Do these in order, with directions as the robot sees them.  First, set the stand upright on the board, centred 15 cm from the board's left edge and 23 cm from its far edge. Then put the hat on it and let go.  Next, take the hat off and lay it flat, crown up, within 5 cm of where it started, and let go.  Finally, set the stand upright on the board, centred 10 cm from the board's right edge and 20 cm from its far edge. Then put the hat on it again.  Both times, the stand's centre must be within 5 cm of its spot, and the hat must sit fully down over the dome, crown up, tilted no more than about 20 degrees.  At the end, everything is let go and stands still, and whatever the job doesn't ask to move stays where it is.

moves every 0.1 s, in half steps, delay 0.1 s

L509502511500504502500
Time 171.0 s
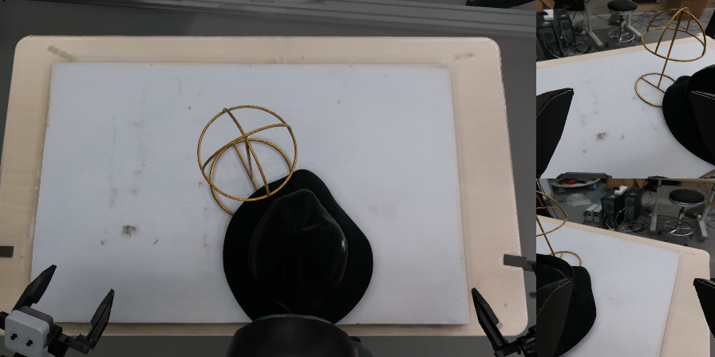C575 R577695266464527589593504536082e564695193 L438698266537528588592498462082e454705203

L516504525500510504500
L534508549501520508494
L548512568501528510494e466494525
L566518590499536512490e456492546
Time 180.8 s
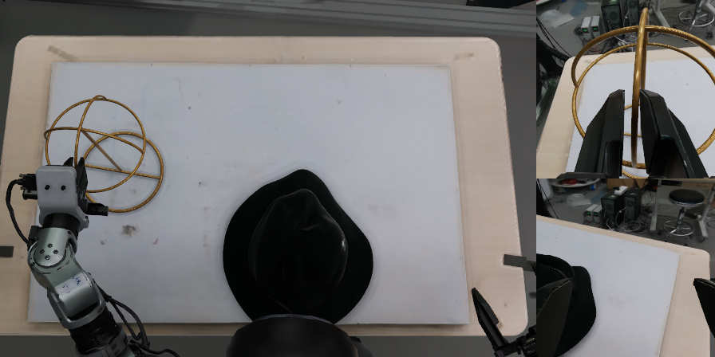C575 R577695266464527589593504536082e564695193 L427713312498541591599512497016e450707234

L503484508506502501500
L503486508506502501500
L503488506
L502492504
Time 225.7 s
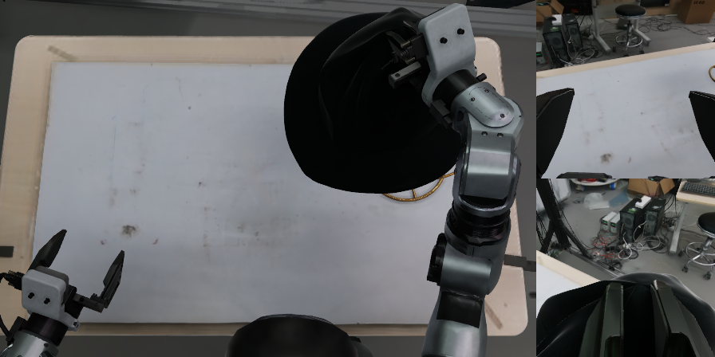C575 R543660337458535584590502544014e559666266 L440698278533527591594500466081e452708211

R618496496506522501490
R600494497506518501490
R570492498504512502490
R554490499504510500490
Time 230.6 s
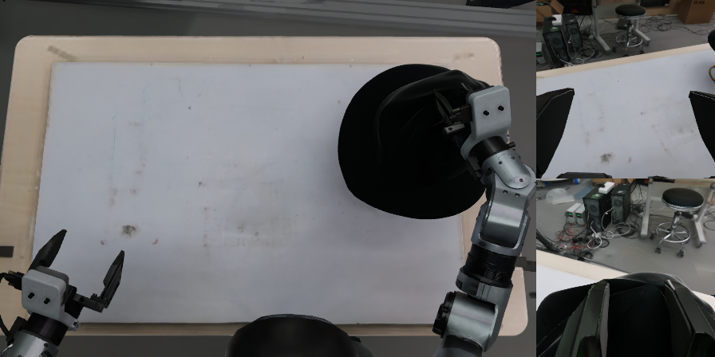C575 R565699335469532590595502532031e565691251 L440698278533527591594500466081e452708211

R503492488500500500508
R508484473500500500508
R517466446500500500523
R522452426500498502519
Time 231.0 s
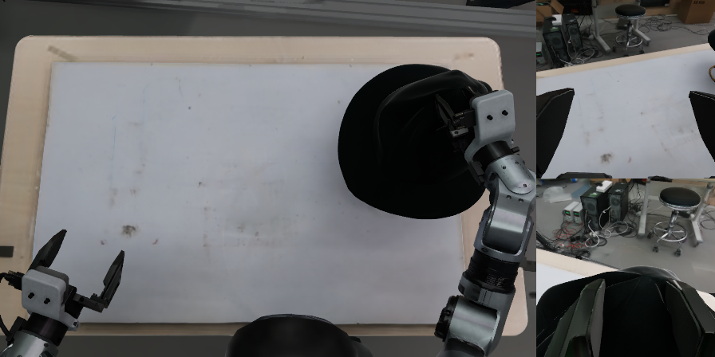C575 R567697332471533590595501531042e566692249 L440698278533527591594500466081e452708211

R523442416502498502528
R519442416502498504519
R514456434500500504516
R510470453500500504508
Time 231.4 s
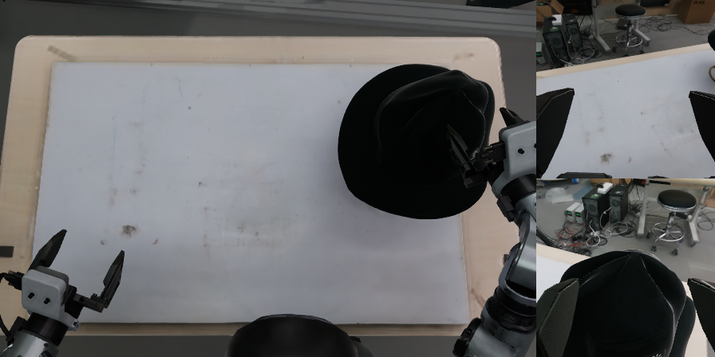C575 R571688318470532590595500531075e572693242 L440698278533527591594500466081e452708211

R506486475
R505496488
R504502496
R504504498
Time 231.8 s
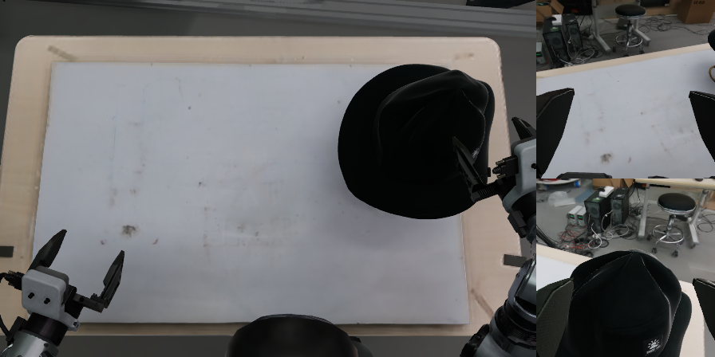C575 R572685314470531590595501531080e574692240 L440698278533527591594500466081e452708211

R504506498
R504506498
R502504498
hold
hold
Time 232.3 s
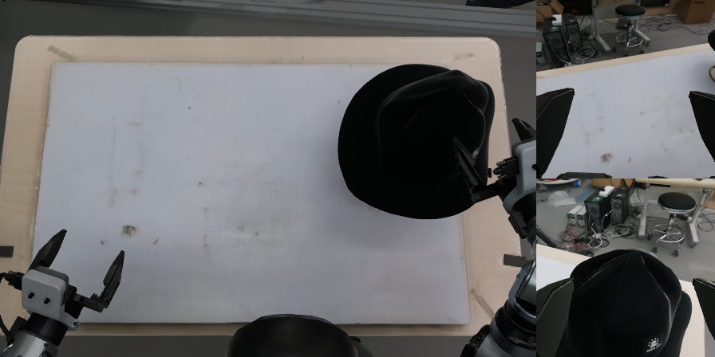C575 R572685314470531590595502531080e574693240 L440698278533527591594500466081e452708211

hold
hold
hold
hold
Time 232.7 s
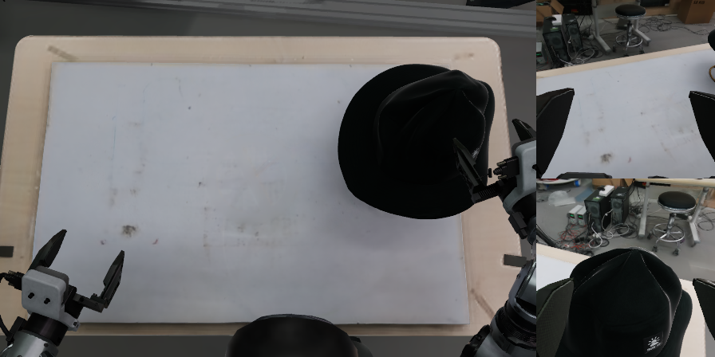C575 R572685314470532590595502531080e574693240 L440698278533527591594500466081e452708211

hold
hold
hold
hold
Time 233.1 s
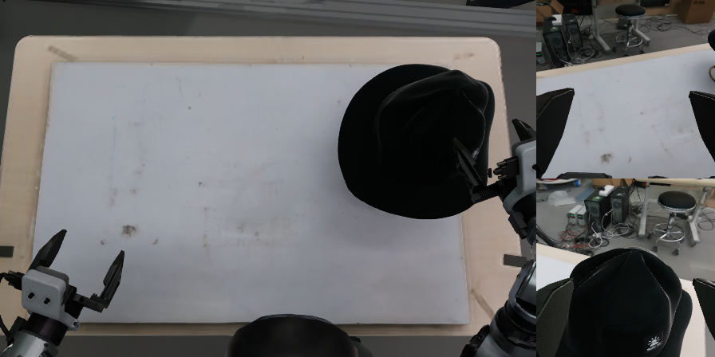C575 R572685314470532590595502531080e574693240 L440698278533527591594500466081e452708211

hold
hold
hold
hold
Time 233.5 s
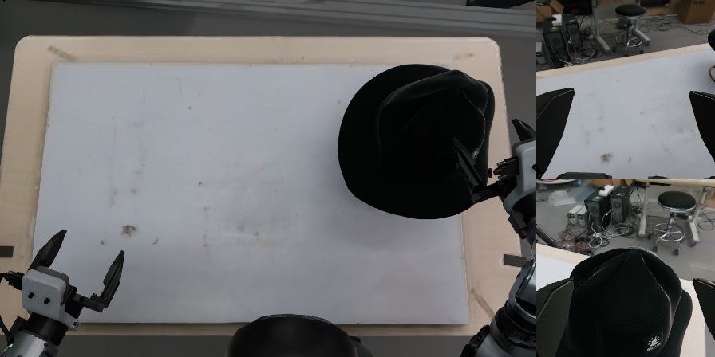C575 R572685314470532590595502531080e574693240 L440698278533527591594500466081e452708211

done
